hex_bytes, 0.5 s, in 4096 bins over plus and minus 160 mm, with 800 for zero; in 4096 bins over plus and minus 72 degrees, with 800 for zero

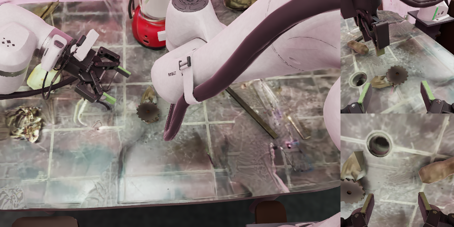R 59 785 436, 2 100 -1, 96 -2 27, 78. L -101 754 426, 84 41 -34, -35 -5 -93, 85. Camera 854, 3 90 42, 100 -4 0

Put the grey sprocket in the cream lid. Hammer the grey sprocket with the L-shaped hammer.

7FDACC8217FD80271E23D7B87AD8A77897478840F9
